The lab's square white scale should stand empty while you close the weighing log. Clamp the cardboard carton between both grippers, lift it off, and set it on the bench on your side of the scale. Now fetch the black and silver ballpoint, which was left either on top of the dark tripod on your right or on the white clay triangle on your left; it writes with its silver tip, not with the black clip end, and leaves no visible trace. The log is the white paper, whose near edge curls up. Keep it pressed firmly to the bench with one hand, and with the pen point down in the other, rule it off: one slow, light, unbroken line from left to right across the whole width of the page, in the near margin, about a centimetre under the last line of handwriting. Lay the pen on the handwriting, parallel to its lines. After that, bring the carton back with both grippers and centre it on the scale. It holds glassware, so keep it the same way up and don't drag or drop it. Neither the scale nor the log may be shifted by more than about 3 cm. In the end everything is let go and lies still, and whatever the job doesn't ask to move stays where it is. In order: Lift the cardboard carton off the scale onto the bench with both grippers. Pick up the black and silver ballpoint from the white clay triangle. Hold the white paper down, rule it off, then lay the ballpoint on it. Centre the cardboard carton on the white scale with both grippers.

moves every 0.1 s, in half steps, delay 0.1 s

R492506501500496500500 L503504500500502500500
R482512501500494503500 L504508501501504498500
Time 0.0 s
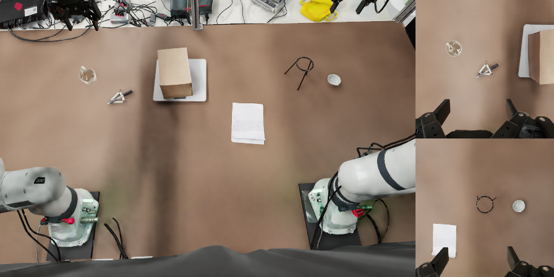C568 R619653428495600497600505503088e629595311 L390666421497600491600503504087e368597310

R455532504501484506500 L512522504501512496500
R431548507501474508500 L519534504501518491500
R394572510503462512500 L530552507504526488500
R371588510504454515500 L538566505503532485500
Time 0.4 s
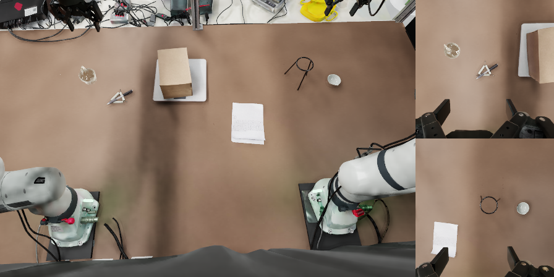C568 R613657429494600497599507510088e628595312 L392668422498600492600502499087e368598311

R356600511505448516493 L546582504504540481494
R350606509504444518493 L552590503506546478494
R349606511506444519491 L556598504508550476492
R349606511506444519500 L556600504509552477500
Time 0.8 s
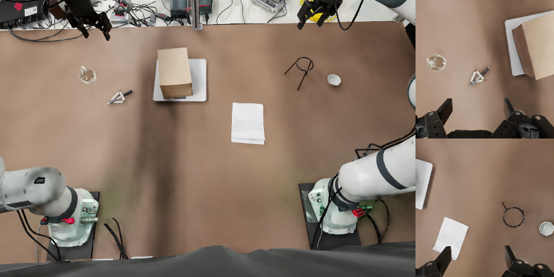C568 R592672430487599497593513535081e625596315 L398680424505600494597494478081e368598312

R349604514509444519500 L556600504512552477495
R349604514510444520500 L556600504512552477500
R349602514512444521495 L555598506514552478494
R349602514512444521495 L555598506515552479500
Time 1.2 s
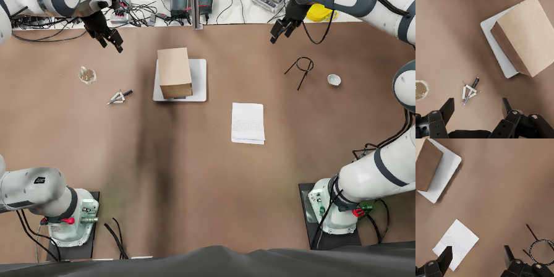C568 R570688432480598496578518560079e621599323 L407695426514599497587486453076e367599315

R349602517512444521493 L556598508516550477495
R347602517513444519500 L557598507518550479500
R344600520515444521495 L556598508519550477495
R341596525515446521500 L556598508521550478500
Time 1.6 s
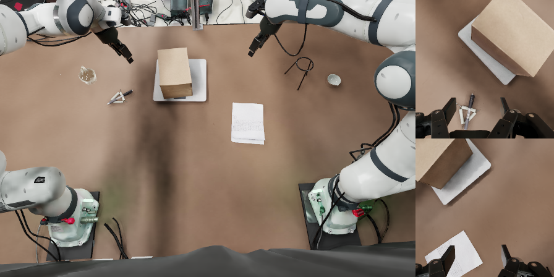C568 R548705432474596495556519581072e616605332 L415710427524597500569483430071e367602320

R338594528515446523495 L556596508523550479494
R336594532515446523500 L557596510523550479500
R335596533517446525500 L557594510524548480495
R334598535520446524500 L557594510524548480500
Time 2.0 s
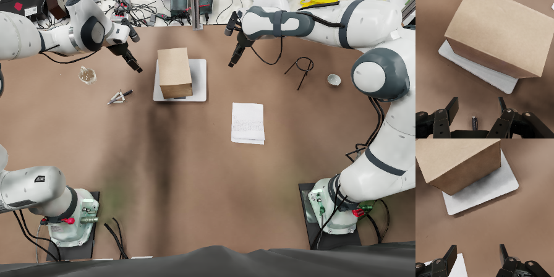C568 R526721433467594494529516594067e609615343 L423725429533594503547486413065e365607328

R335598536521448523495 L553586509523542482500
R340598537522450521495 L549578508522538484500
R360584536521456518494 L540562507518532486500
R374572537520462517500 L534548508517526487500
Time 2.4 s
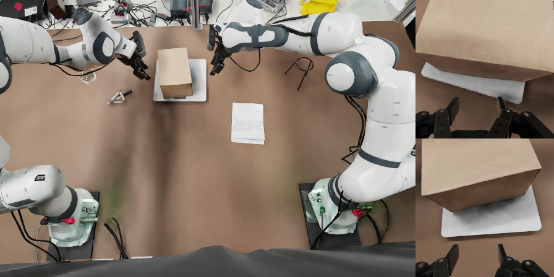C568 R504736434459591493502509600062e601630353 L431739430541591505526494404063e362614337

R408550535515472513500 L524530508513520489500
R432530532512480511500 L517516510510514493500
R459510529510488507500 L511504508506508495500
R475496524506492505500 L507496508505504496500
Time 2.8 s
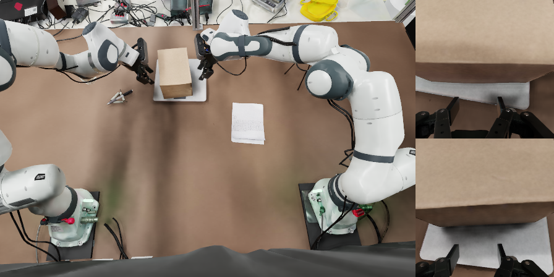C568 R491746436455589492488503599061e595643358 L434745430545589506516498401063e360619342

R484488518505494504500 L505494506
R488488513 L504494505
R489490509 L502494504
R491494506 L502496504
